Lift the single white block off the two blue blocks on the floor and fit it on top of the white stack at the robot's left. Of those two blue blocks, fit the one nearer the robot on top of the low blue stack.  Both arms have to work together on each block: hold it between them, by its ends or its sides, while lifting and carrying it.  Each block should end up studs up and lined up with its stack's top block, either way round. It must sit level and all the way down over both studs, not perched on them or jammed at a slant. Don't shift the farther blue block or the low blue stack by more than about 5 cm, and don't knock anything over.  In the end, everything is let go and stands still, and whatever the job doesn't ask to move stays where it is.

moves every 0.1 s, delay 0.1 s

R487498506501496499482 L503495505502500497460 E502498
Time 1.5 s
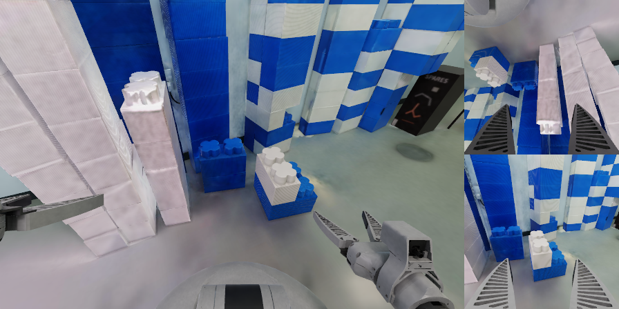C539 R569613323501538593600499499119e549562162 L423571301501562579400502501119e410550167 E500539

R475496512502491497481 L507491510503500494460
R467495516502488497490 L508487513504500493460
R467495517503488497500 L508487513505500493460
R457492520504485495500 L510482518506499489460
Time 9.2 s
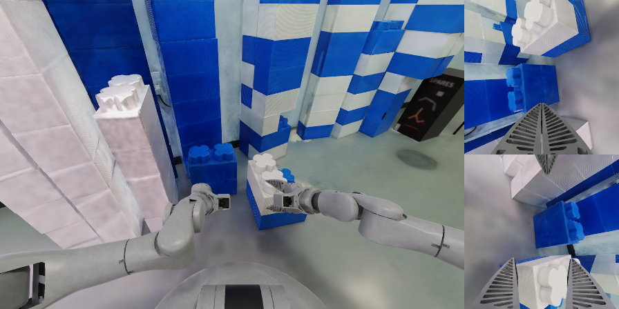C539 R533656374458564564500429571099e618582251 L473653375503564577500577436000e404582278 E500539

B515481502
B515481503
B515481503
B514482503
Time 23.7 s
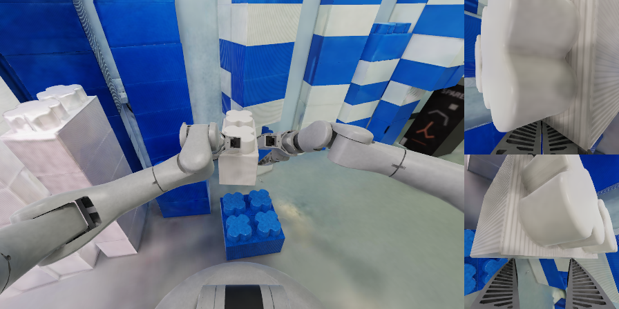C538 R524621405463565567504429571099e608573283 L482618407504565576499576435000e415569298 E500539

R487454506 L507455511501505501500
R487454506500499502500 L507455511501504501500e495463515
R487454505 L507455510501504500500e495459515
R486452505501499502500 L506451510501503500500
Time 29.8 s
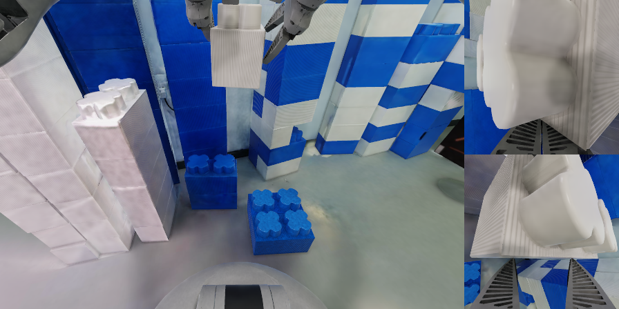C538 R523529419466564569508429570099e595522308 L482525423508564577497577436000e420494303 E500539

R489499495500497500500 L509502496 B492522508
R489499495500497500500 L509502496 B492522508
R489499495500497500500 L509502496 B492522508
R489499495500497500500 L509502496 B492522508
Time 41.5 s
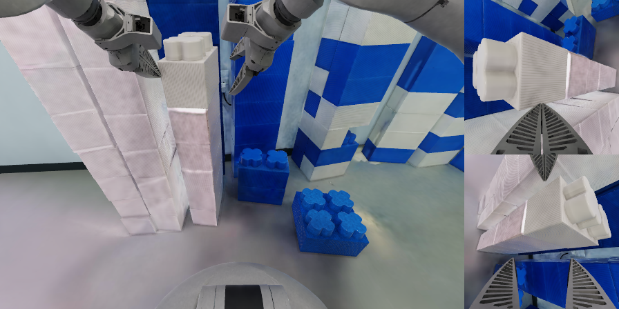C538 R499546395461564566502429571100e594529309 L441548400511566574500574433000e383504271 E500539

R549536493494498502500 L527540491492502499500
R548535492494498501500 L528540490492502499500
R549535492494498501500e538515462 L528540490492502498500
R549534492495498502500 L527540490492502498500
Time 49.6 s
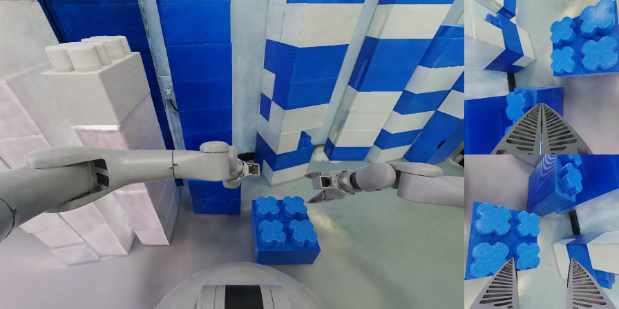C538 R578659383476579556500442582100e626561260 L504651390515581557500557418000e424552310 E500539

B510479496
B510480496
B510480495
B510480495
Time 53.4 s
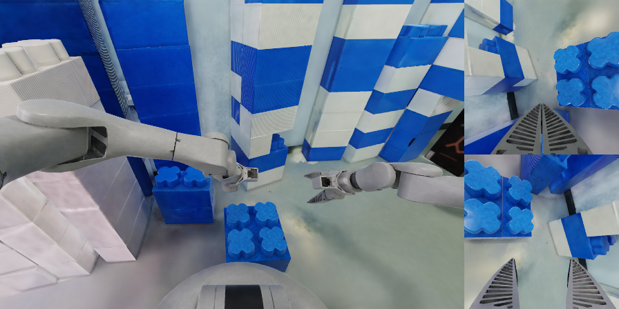C538 R578659383476579556500442582100e626561260 L503654387515582556500556417000e430534315 E500539

L504490507
L501496503
L501498502
L501498502
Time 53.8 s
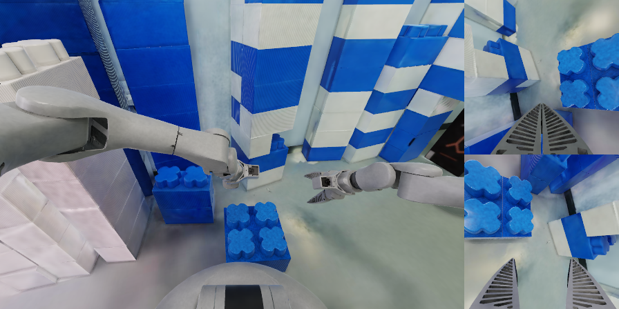C538 R578659383476579556500442582100e626561260 L504652389515581557500558418000e432530316 E500539

L501498501
L501498501
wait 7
R499506497499500500490 L497507497499499501500
R498512495499500500491 L493513492
R496522490498499500500 L488524484497498503500
R496528487 L482533479496497504500
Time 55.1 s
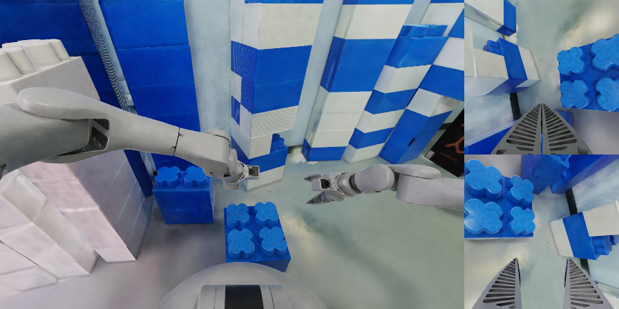C538 R578662382476580555500443582089e626562260 L503654388515581557501557418000e432531316 E500539

R494535484498498499500 L479541474495497505500
R493540481497498499500 L477546470495497505500
R492542480497498499500 L476549468495496505500
R492543480497498499500 L475550466494496505500
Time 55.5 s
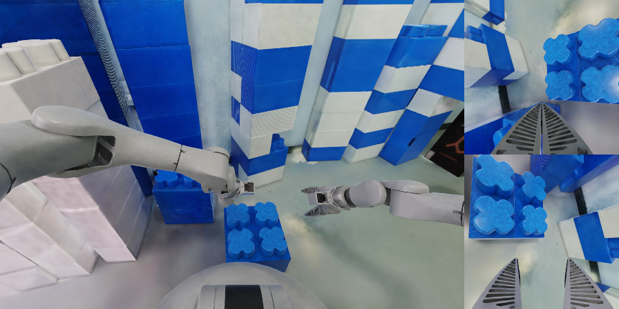C538 R576676376476582552498446584090e624566260 L496668379508585553501553415000e433539315 E500539

R492543480497498499500 L475551465494496506500e508524497
R492543480497498499500 L475550467494496506500e510524496
R491544480497498499500 L479547469495497505500
R491544480497498499500 L479548468494497504500
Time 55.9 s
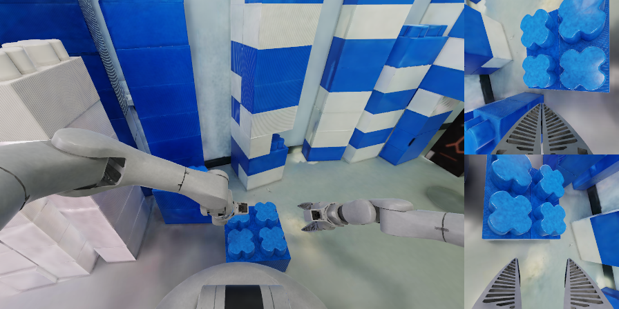C538 R574693368476584548496450586090e620573260 L486687368499588547503547412000e436549314 E500539

R491545484 L483551471495497504500
R491547487498499500500 L487552477496498503500
R491550491 L494554484497499502500
R491550496 L498553489
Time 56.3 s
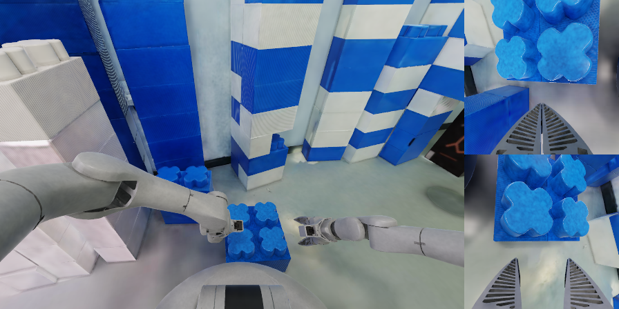C538 R572711363477586545495452588090e614582262 L479706359493590542504542410000e441560311 E500539

R490549499 L503551494
R490548501 L505551495
R489543501 L507546496
R487538500 L508541495
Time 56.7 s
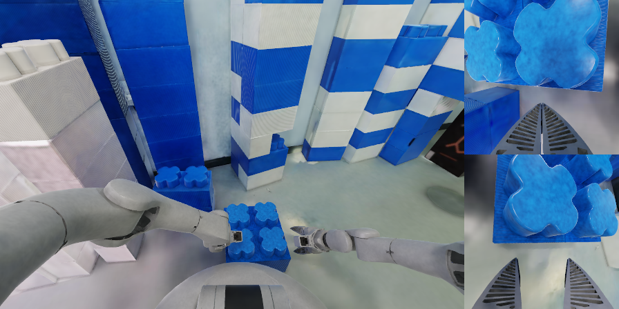C538 R571730363477586545495452588090e599593266 L479725360492591542505542409000e452572305 E500539

R482523499 L512526495
R477511498 L516513494
R482503498 L516505496
R488502498 L514503497
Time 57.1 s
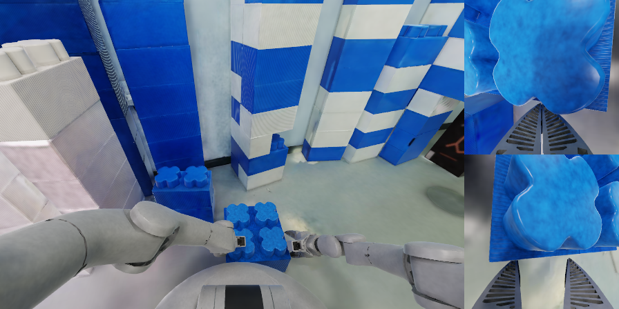C538 R565738363476586545495453588090e585599269 L483733360492591541505542409000e463579298 E500539

R490501498 L512502497
R489501498 L513502497
R489500498 L512502496
R490500498 L511502495
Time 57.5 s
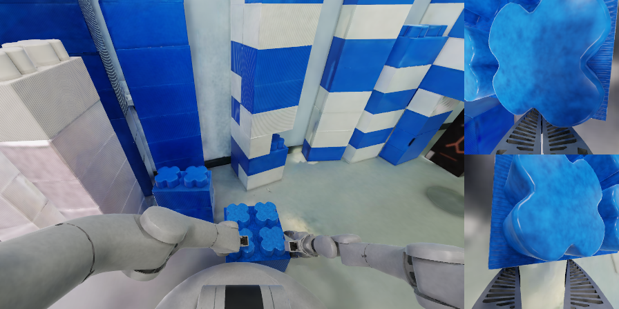C538 R564738363478586546495452588090e586599268 L485733360491591541505542409000e467580296 E500539

R489500498 L510502494
R489500498 L510502494
R489500498 L510502494
R488499498 L509502495
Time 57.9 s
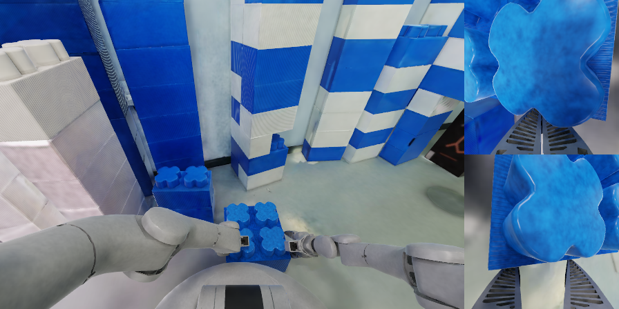C538 R565738363478586546495452588090e586599268 L485733360491591541505542409000e468580295 E500539

R488499498 L509502495
R488499498 L509502495
R488499498 L509502495
R488499498 L509502495
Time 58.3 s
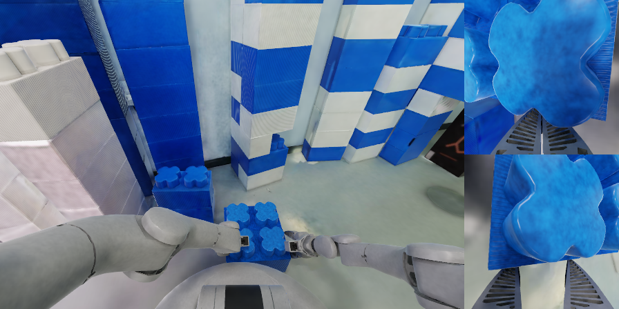C538 R565738363478586546495452588090e586599268 L485733360491591541505542409000e468580295 E500539

R488499498 L509502495
R488499498 L509502495
R488500498 L509502495
R489493498 L508495494
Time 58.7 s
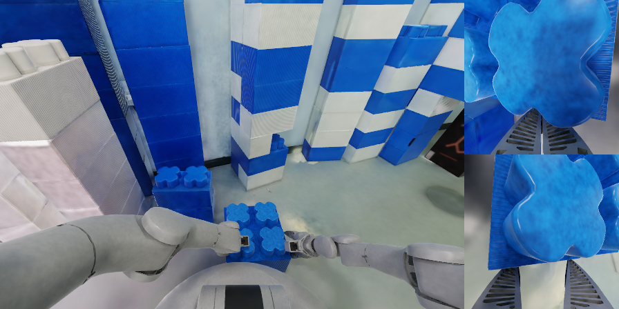C538 R565738363478586546495452588090e587599268 L485733360491591541505542409000e467580296 E500539

R489485497 L508488494
R488477498 L507480496
R489473500 L507476498
R489469501 L506472500
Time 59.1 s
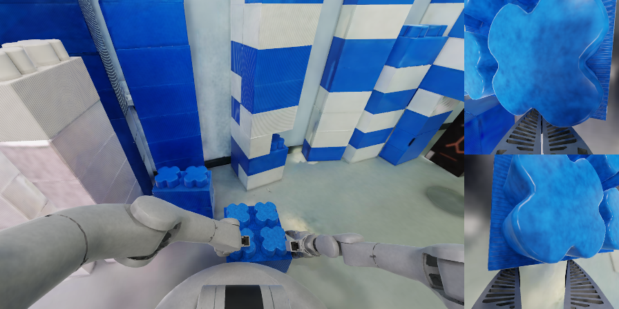C538 R565733361479587545494453588091e595595266 L486728358491591540504541409000e461576301 E500539

R488466502 L506469501
R488462502 L506465501
R489459502 L506462502
R489455503 L506458503
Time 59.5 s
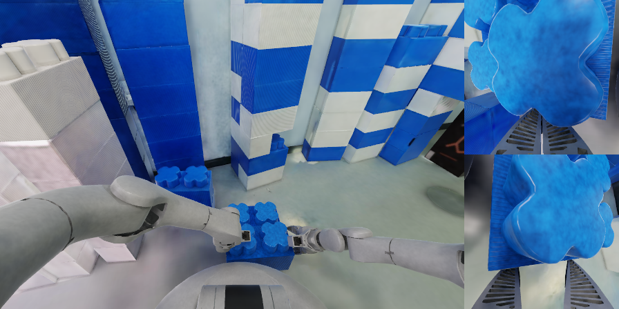C538 R565722360479587545494453588091e606589263 L486717357491591540504541409000e452568307 E500539

R488453503 L506455503
R488451504 L506454503
R489451503 L506455503
R489450504 L506455504
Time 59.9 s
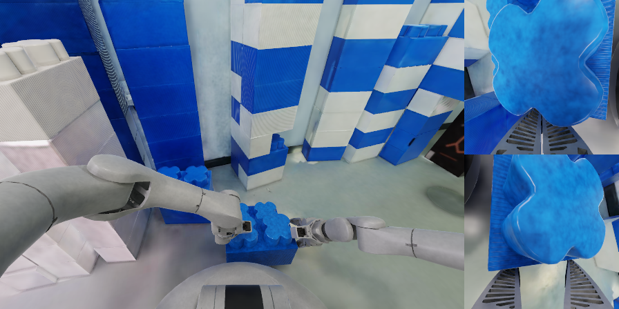C538 R565705360479587545494453588091e615580261 L486700357491591540504541409000e444558312 E500539

R488451505 L506455505e492466510
R488451508 L506454508e496462510
R489451511 L508452513
R489451515 L507454516
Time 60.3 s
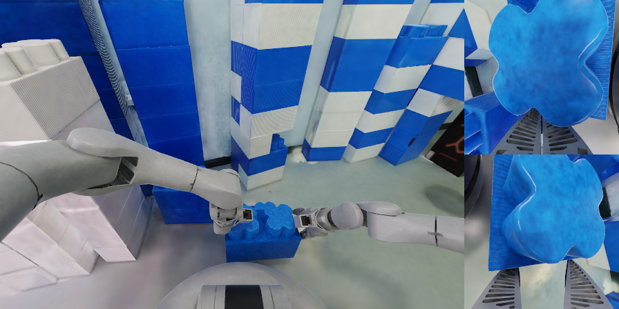C538 R565689361479587544494454588091e621572260 L486683358491591540504540409000e440546315 E500539

R488452516 L506457517
R487454520 L506458520e506454504
R487455522 L506459522e510450503
R490457526501500501500 L510456531502502498500
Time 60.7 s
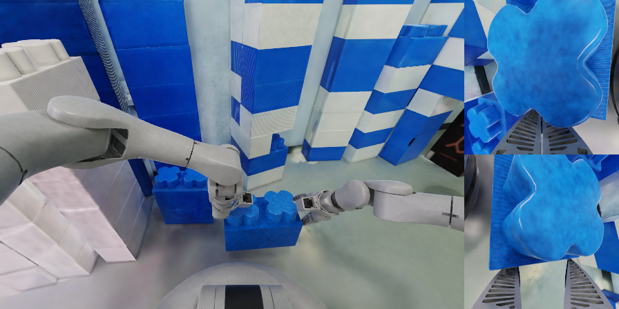C538 R564673367478587544495454588091e624566262 L485668364490591539504540408000e439533317 E500539

R491458528 L510459532501502498500
R489458529 L508462531
R489459530501500502500 L508463532501502499500e512463495
R489460529 L508463531501502499500e513464494
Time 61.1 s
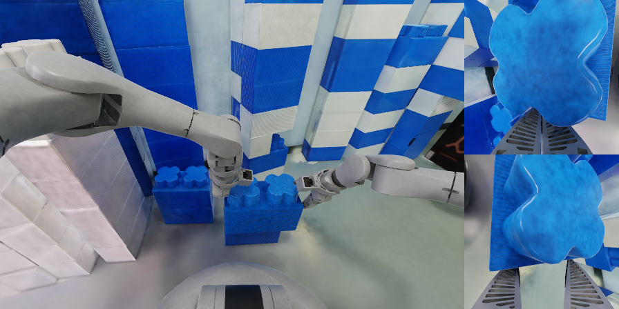C538 R565659377479587544496454589091e623563267 L485654375491592539503540408000e442518316 E500539

R490460529 L510461532502503498500
R490462528 L510465529502502498500
R489465525 L508469525
R489471519501499502500e493500513 L507477519
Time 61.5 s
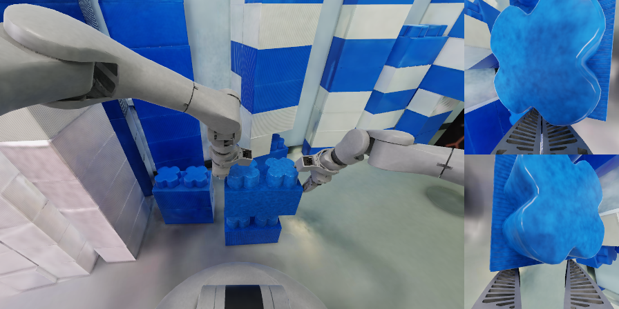C538 R565647387480587545497454589091e621562274 L486641386492591540502541409000e445508314 E500539

R489476515e494502510 L507482515500502499500
R490490506 L509491506
R490496501 L510496501
R490496500 L509500498
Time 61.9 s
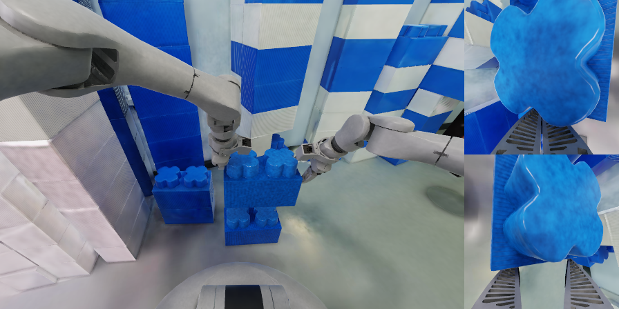C538 R564640391480587545498453588091e619562277 L485635391491591541502541409000e447504313 E500539

R491496500 L509501498
R491496501 L509501498
R491496501 L509501498
R490496501 L509501498
R490495500 L509501498
R490495500 L509501498
R491496500 L509501497
R491496500 L509501497
R491496500 L509501497
R491495501 L509501497
R491495501 L509501497 B506500502
R491495501 L509501497 B511501504
R491495501 L509501497 B515503506
R491495501 L509501497 B519504506
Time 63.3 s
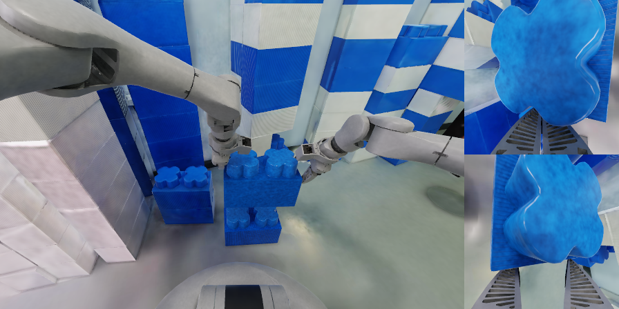C538 R564641391480587545498454589091e619562277 L485635391491591541502541409000e447504313 E500539

R490495501 L509501497 B520506507
R490495501 L509501497 B521507508
R491495501 L509501497 B521508508
R491495501 L509501497 B521508508
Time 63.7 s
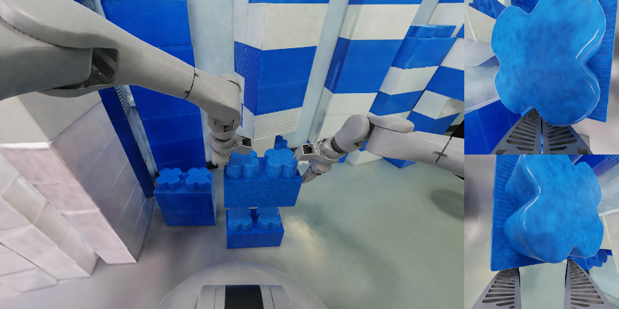C538 R564641391480587545498454589091e619562277 L485635391491591541502541409000e447504313 E500539

R491495501 L509501497 B521508507
R491495501 L509501497 B521508507
R490495501 L509501497 B521508507
R490495501 L509501497 B522508508
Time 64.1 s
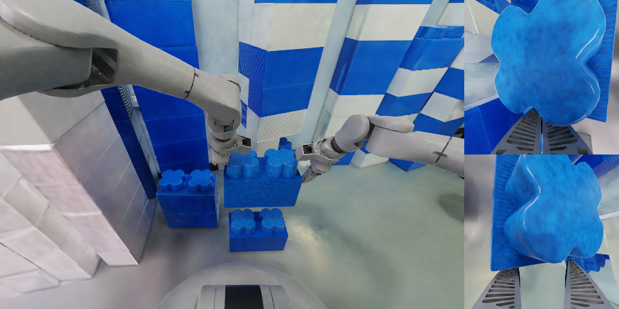C538 R564641391480587545498454589091e619562277 L485635391491591541502541409000e447504313 E500539

R491495501 L509501497 B522508508
R491495501 L509501497 B522508508
R491495501 L509501497 B522508507
R490495501 L509501497 B521508507
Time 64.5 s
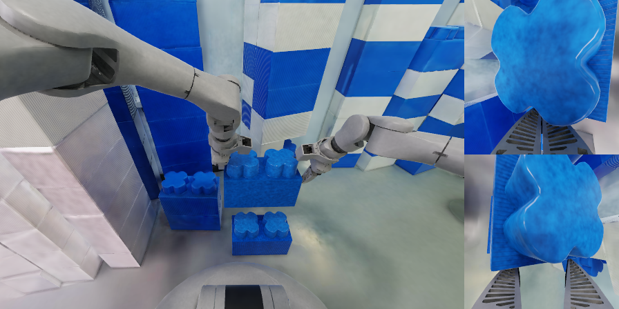C538 R564641391480587545498454589091e619562277 L485635391491591541502541409000e447504313 E500539

R490495501 L509501497 B521508507
R491495501 L509501497 B521508507
R491495501 L509501497 B521508508
R491495501 L509501497 B521508508
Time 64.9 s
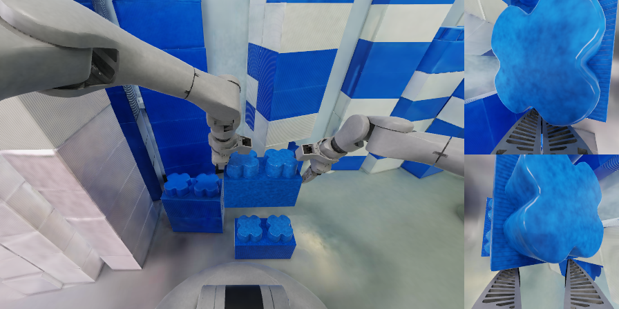C538 R564641391480587545498454589091e619562277 L485635391491591541502541409000e447504313 E500539

R490495500 L509501497 B521508508
R490495501 L509501497 B521508507
R491495501 L509501497 B521508507
R491495501 L509501497 B521508508
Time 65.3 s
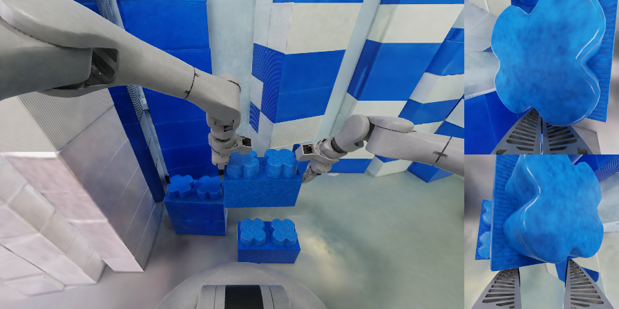C538 R564641391480587545498454589091e619562277 L485635391491591541502541409000e447504313 E500539

R490495501 L509501497 B521507508
R490495501 L509501497 B522507508
R491495501 L509501497 B522507507
R491495501 L509501497 B517506505
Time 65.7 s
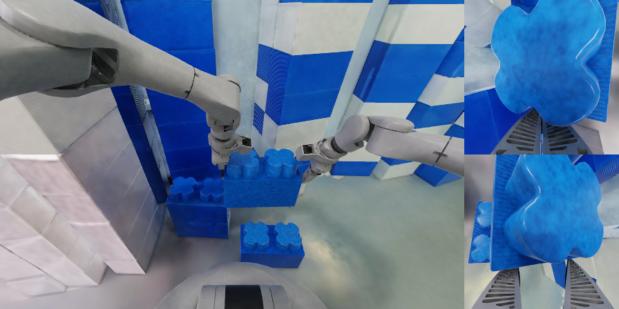C538 R564641391480587545498454589091e619562277 L485635391491591541502541409000e447504313 E500539

R491495501 L509501497 B512505503
R490495501 L509501497 B508503502
R490495501 L509501497 B505502501
R491495501 L509501497
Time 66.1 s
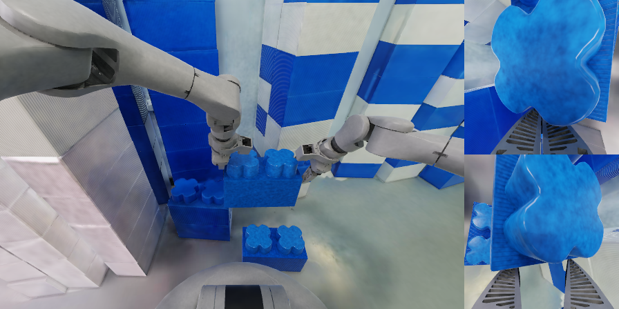C538 R564641391480587545498454589091e619562277 L485635391491591541502541409000e447504313 E500539

R491495501 L509501497
R490495501 L509501497
R490495501 L509501497
R484495502 L502501499
R477495503501499501500 L496501501500503498500
R468494504502500501500 L486500504500503498500
R462494505 L480500506500503498500
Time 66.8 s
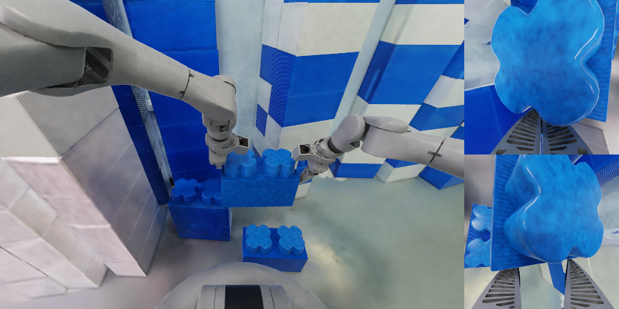C538 R561641392480587545499454589091e617563279 L482635392492591542501542409000e444503313 E500539

R456493507502500501500 L475499508500503498500
R454492508 L473499509500503498500
R452492508502500501500 L471499509500503498500
R453492507502501501500 L472499509501503498500
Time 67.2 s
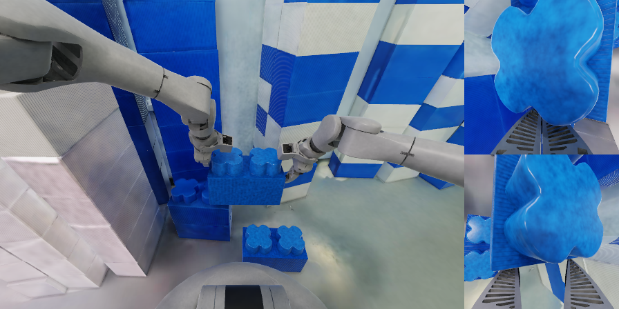C538 R548641393481587547501453588091e611566285 L469635396494590542498542409000e436502312 E500539

R453492507 L472499508501503498500
R453492508503500500500 L472499508500504498500
R453491509503501500500 L472499509500504498500
R453491508 L472498510500503498500
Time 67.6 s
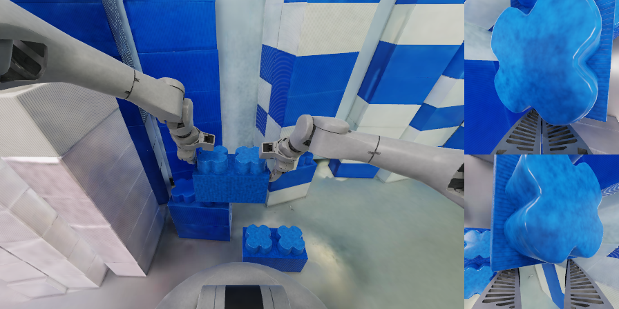C538 R533641395484586548504452588091e601569293 L454635400495590544495544410000e427501309 E500539

R453490509502500501500 L471498510500503498500
R453491509503500501500 L472499510501503498500
R452491509503501501500 L471499510501503498500
R453491508 L471500509500503498500
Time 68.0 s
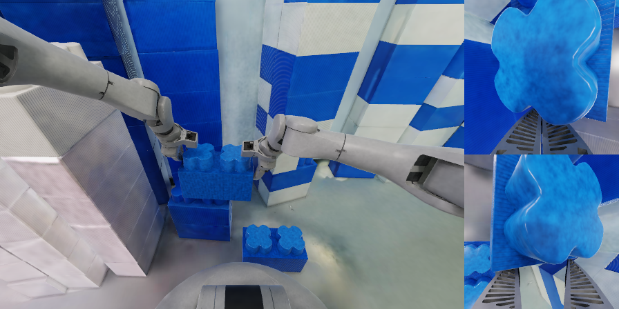C538 R519641397485586549506451587091e589571299 L440635405497589545493545411000e420501307 E500539

R454491508502500501500 L473501508500503498500
R457493507503500500500 L475502506500503498500
R461496506 L478505503
R464497505 L481508502
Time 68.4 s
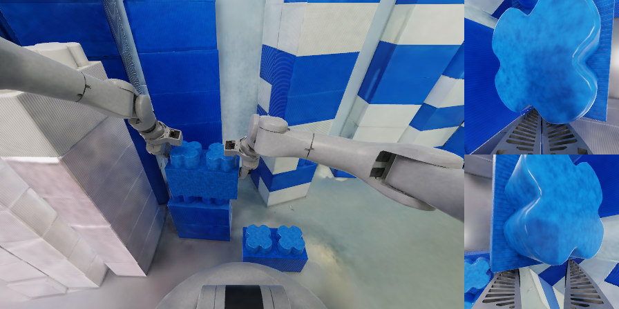C538 R505641400487585551509450586091e576572303 L427635409499589546491546412000e415503305 E500539

R470498503 L487509500
R474499502 L491509498
R482497502 L499506497
R487495501 L504505497
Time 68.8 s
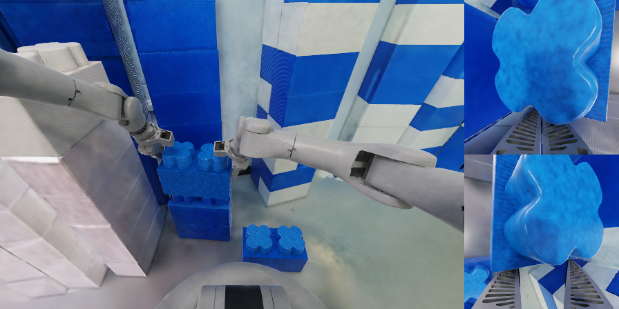C538 R498642401487585551509449586091e568573304 L420636411499589546491546412000e413506305 E500539

R490495501 L507504496
R490495501 L508503496
R491495501 L508503496
R491494501 L508503496
R491494501 L508503496
R491494501 L508503496
R491495501 L508503496
R491495501 L508503496
R491494501 L508503496
R491494501 L508503496
R491494501 L508503496
R490498501 L507507496
R489501500502498500500 L506512495500502498500
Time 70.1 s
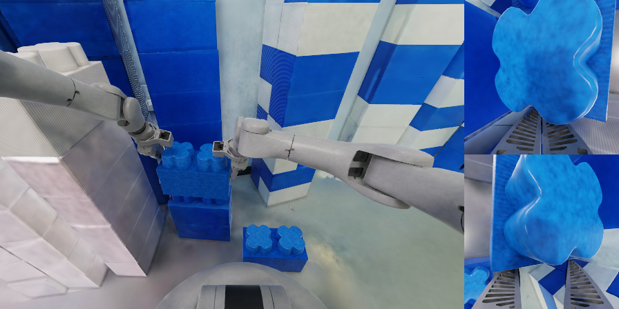C538 R497643401487585551509449586091e567573304 L419637411499589546491546412000e413506305 E500539

R490504500503498500500 L507514496
R490505500 L507515495
R491506500 L508515496
R491505501 L509514497
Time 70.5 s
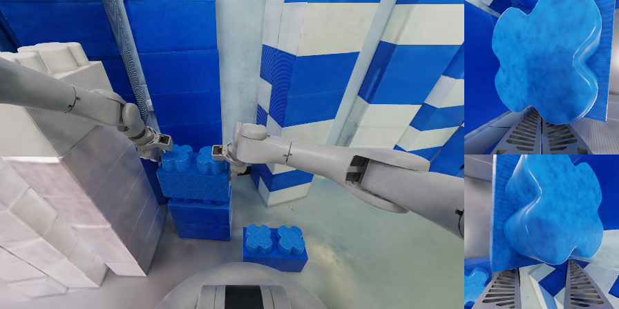C538 R497646400488584552508448585091e566575303 L418641410500588547491547412000e412509305 E500539

R492506501 L509514497
R492506502 L509514497
R491507502 L509515497
R491508502 L508516497
